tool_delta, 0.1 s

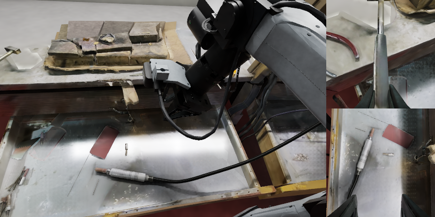R 41 320 231, -50 86 -8, -19 -2 98, 44. L -411 335 275, 19 67 71, 97 -2 -24, 13. Camera 622, 8 81 58, 99 -10 0

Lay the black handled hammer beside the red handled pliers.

R500500500500500500501 L508450496519498485487
